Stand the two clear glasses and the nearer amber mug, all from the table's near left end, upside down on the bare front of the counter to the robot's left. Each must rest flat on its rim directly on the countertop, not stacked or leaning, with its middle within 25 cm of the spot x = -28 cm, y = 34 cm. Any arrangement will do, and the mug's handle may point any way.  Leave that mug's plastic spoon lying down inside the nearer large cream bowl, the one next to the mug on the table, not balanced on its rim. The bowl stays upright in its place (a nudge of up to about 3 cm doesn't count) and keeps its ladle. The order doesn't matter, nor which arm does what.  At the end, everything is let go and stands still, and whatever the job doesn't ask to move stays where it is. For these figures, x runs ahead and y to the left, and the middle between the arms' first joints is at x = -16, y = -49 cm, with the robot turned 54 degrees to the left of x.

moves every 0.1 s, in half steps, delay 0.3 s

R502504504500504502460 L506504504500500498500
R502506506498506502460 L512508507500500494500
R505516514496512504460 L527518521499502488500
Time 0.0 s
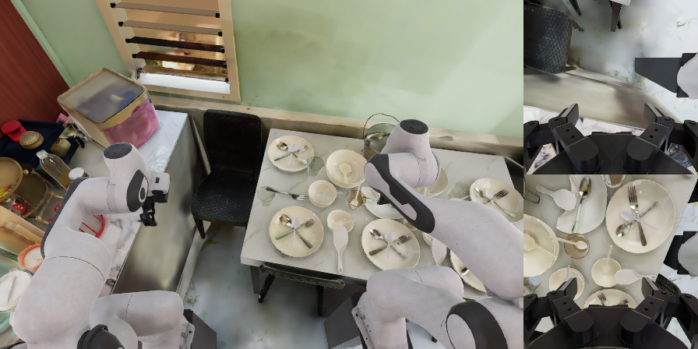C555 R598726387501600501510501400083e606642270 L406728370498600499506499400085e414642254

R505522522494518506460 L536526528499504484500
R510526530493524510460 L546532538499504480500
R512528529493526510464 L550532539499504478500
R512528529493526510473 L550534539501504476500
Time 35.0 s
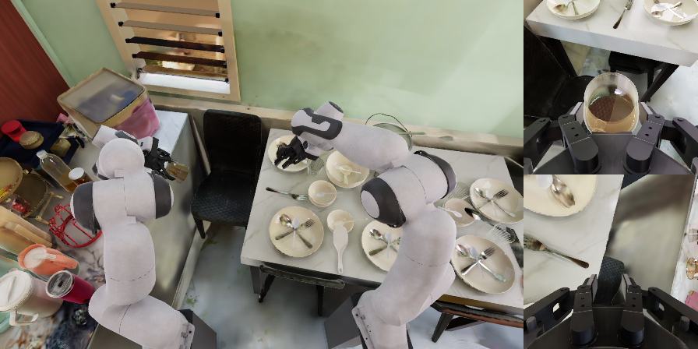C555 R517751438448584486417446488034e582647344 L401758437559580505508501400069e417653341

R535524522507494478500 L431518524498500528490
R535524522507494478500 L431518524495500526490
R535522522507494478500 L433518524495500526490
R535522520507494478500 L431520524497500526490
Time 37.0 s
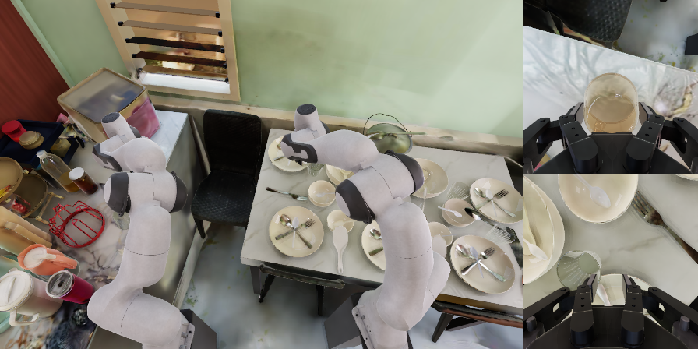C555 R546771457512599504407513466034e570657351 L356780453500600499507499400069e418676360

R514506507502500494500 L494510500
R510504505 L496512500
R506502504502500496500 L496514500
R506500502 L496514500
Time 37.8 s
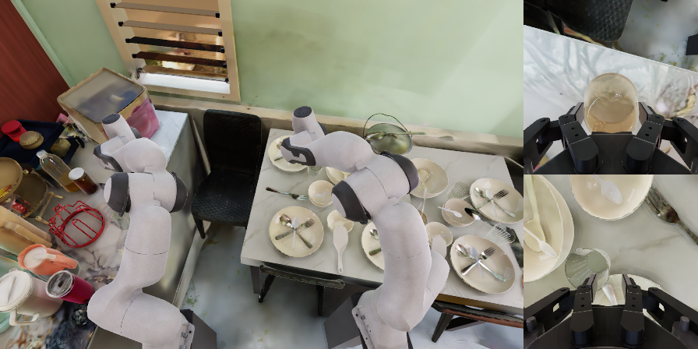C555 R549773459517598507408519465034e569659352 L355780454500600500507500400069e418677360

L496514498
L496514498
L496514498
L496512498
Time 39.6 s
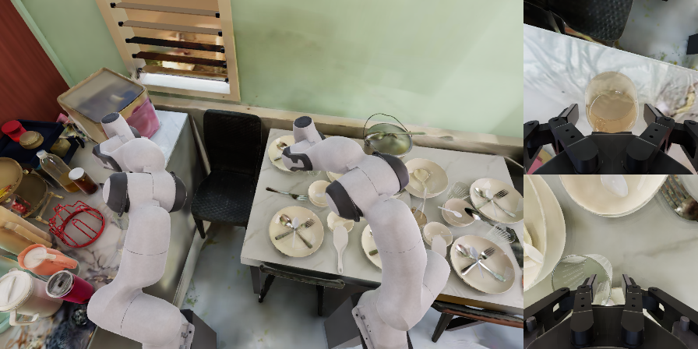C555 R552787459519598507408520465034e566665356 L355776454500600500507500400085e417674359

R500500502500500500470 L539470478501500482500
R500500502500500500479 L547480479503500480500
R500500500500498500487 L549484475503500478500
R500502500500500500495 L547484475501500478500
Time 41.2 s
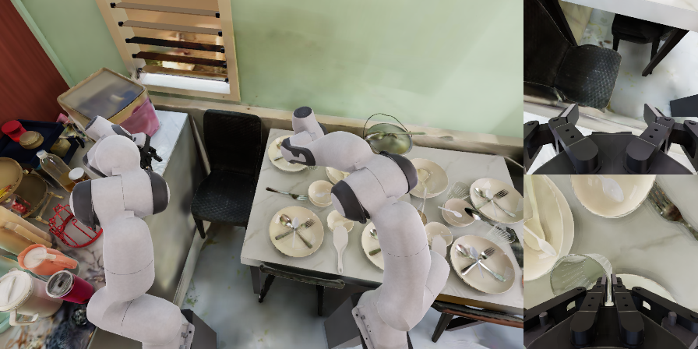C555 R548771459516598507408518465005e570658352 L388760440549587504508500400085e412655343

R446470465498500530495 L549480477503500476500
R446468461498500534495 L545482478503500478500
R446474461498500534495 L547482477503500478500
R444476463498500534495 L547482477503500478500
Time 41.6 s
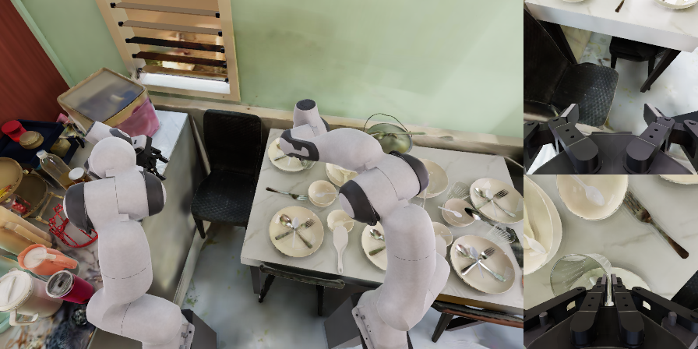C555 R539762455501600505406503465005e574653348 L397757436560580505508500400085e411653340

R442472463498498532495 L547480477503500478500
R444470463498498534495 L545480480503500478500
R446472463498500534495 L545482478503500478500
R446474463498500534495 L547482477503500478500
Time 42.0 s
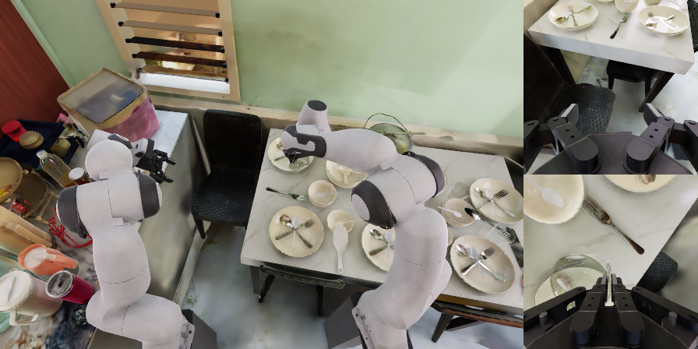C555 R526756446474597503409477465005e579648343 L408754432573568506508500400085e410650337

R444472463498500532495 L547482479503500478500
R442472463498500534495 L547480479503500478500
R444472463498500534495 L545480478503500478500
R446472463498500534495 L545480478503500478500
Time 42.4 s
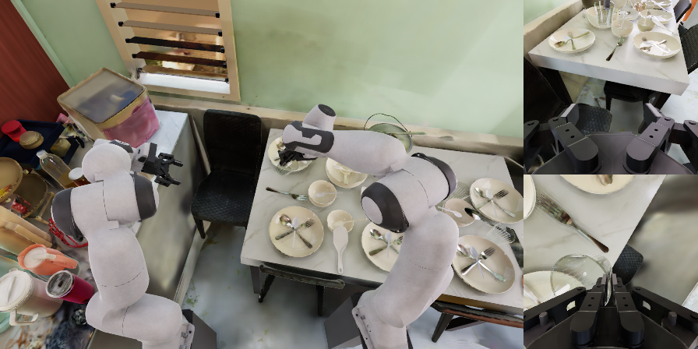C555 R515752439455589501416458466005e582645340 L417752428582557507508500400085e409649335

R444470463500500534495 L545480478503500478500
R444468461500500534495 L547482479503500480500
R446470461498500534495 L547482477503500478500
R446470463498498534495 L545480478503500478500
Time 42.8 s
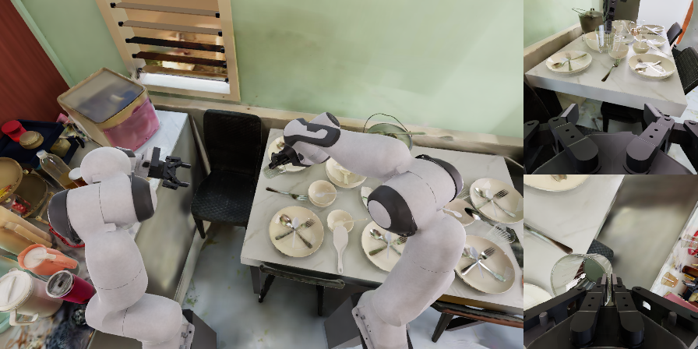C555 R502745431432573500431436467005e584643337 L428749423591541507508500400085e409648334

R444470465498498534495 L543480478503500478500
R444470463498500534495 L545480480503500478500
R444470461498500534495 L547478479503500478500
R448470465498500532495 L543482480503500480500
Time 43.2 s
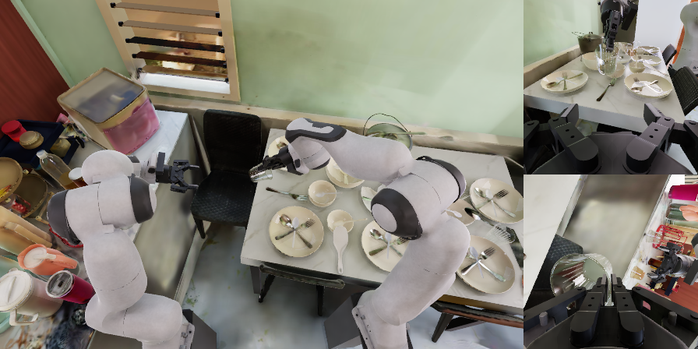C555 R490740423417555498448420469005e584643335 L437746419596526508508500400085e409647333

R471480480499500520495 L523488487501500488500
R475482483501500518495 L521488489501500488500
R471482482499500518495 L522484491501500488500
R467482478499500520495 L527488486501500488500
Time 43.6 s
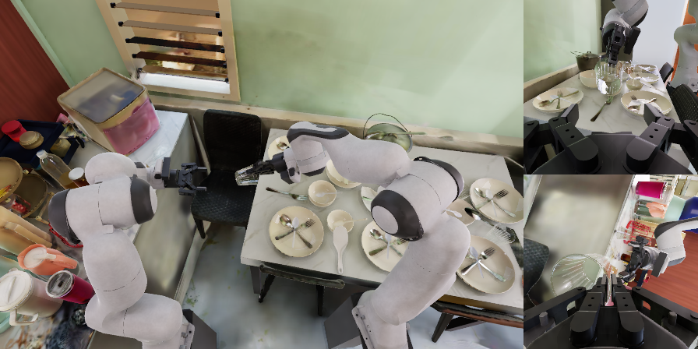C555 R482735417408539497464412470005e584643335 L445743416599515508508500400085e409647333

R477488485501500512495 L518492491502500492500
R483486489501500512495 L512490493502500492500
R485488489499500510495 L512490495502500492500
R485490491499500510495 L512492495502500494500
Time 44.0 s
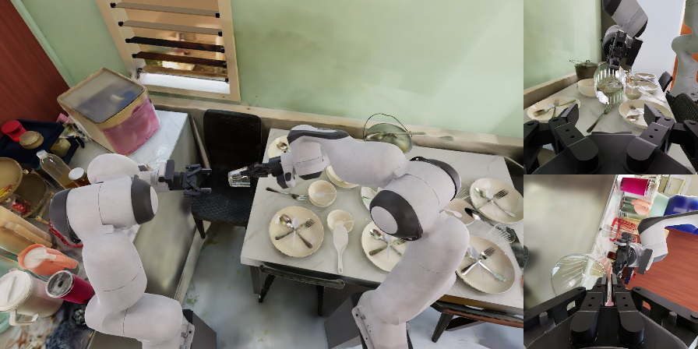C555 R477733414404529497473408470005e583643336 L449742414599508508508500400085e410647333

R488492493500500508495 L512494493502500494500
R488490493500500508495 L508492494502500494500
R490492493500500506495 L508492496
R492492492500498506495 L506494498502500496500
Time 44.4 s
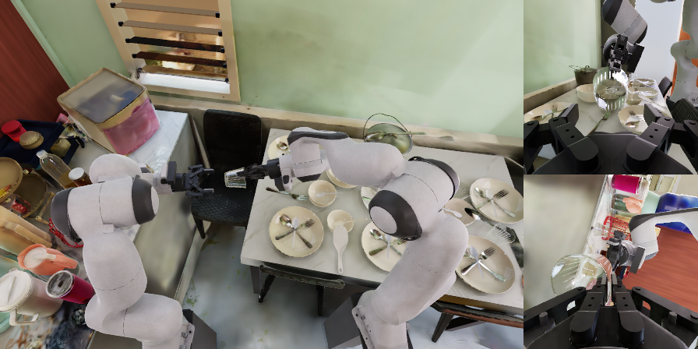C555 R474732413403523497478407471005e583643336 L452741413600504508508500400085e410648334

R492492494 L506492498
R494494496 L504494496
R496494500 L502496498
R498496500 L500494498
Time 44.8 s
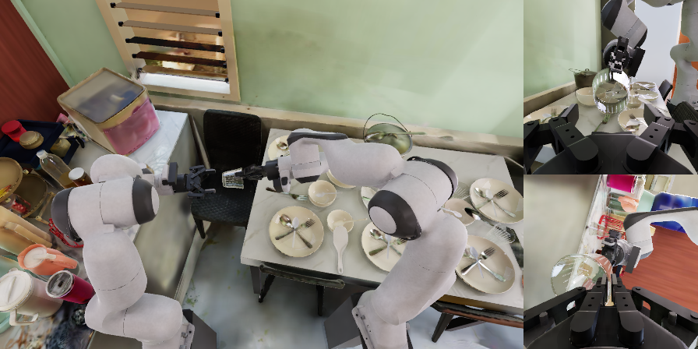C555 R472731411402520497482406471005e582644336 L453740412600502508508501400085e410648334

R498496500 L500494500
R498496500 L500494498
R498496500 L500494500
R498496498 L500496498
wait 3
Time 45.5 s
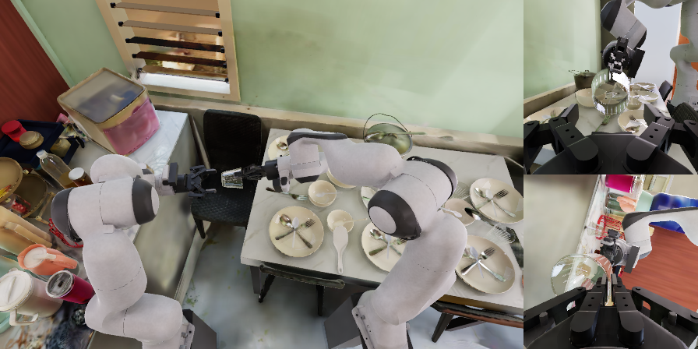C555 R472731411402520497482406471005e582644336 L454740412600501508508501400085e410648333

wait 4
L514498501
L530498502
L542498506
L540498508
L530498506
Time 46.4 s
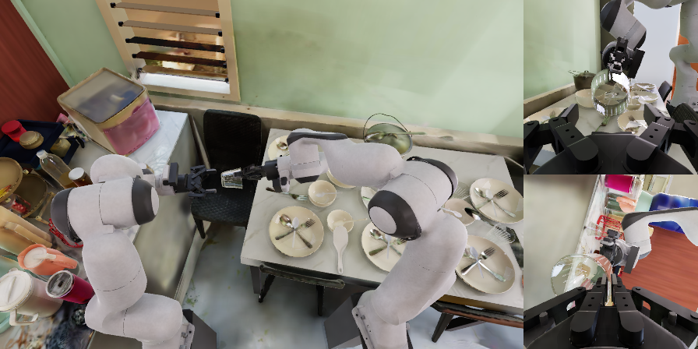C555 R472730411402520497482406471005e582643336 L456739412600501508508501400085e411647333

L524498505
L518500503
L516500503
L512498505
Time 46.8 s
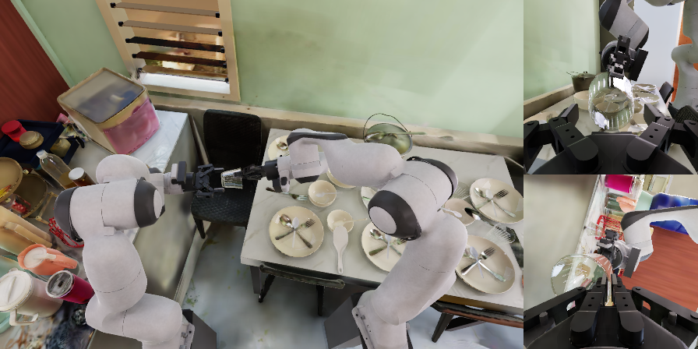C555 R472730411402520497482406471005e582643336 L463739413600501508508501400085e412647332

L514498505
L516500503
L514500503
L508500504
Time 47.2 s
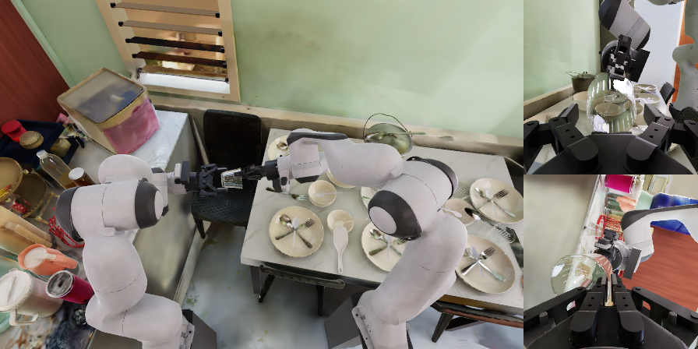C555 R472730411402520497482406471005e582643336 L466739413600501508508501400085e413647332

L504500504
L504500502498498498460
L504500502498498498460
L502502502500500500460
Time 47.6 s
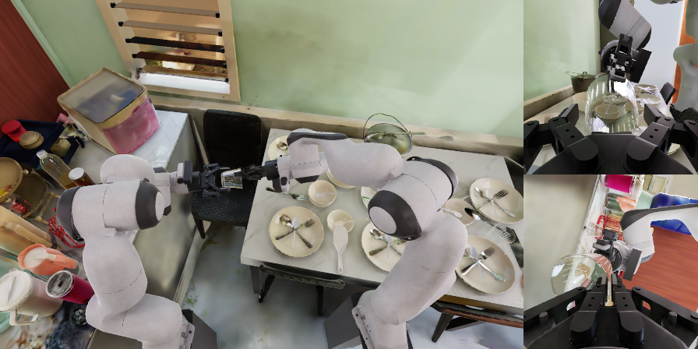C555 R472730411402520497482406471005e582643336 L468739413600501508508501400085e414647332

L500500502500500500460
L500500502500500500460
L500502502500500500460
L500502502500500500460
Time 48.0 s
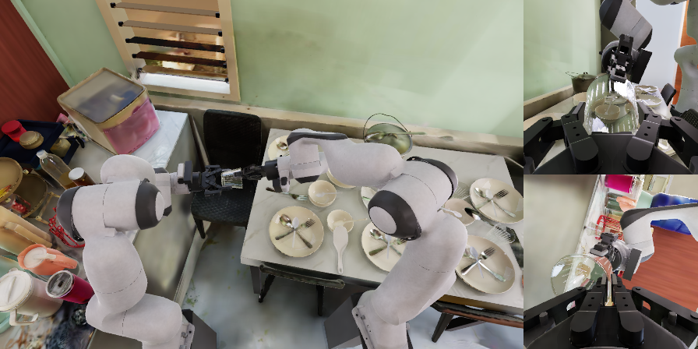C555 R472730411402519497482406471005e582643336 L468739413600501508508500400065e414647332

hold
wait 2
R500500500500500502529
R500500500500500502529
R502500500500500502527 L498500500
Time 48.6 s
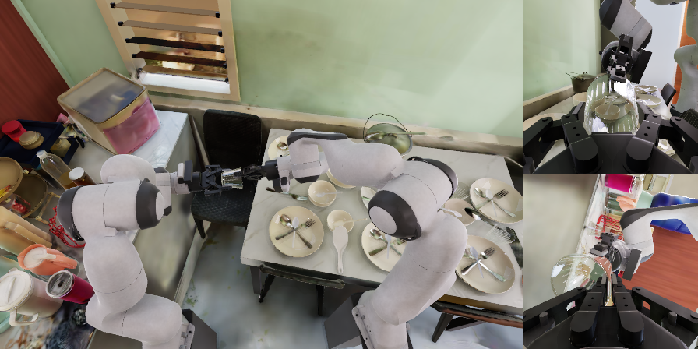C555 R472730411402520497482406471006e582643336 L468739413600500508508500400065e414647332

R506504502500502500518 L496496498
R520498505500502500510 L482496495
R534494504 L468498494
R554486503 L448502493500502506490
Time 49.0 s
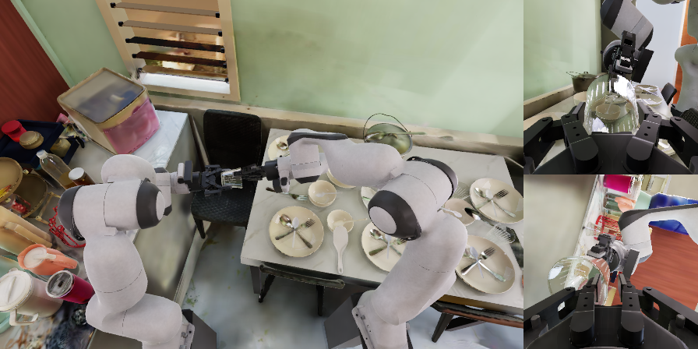C555 R473730411402519497483406471033e583643335 L467739414600501509509500400065e413647333

R564486501 L438504495499502510490
R568482502 L432508500499502518490
R568482504 L432512502497500522490
R566482504 L434516502497500526490
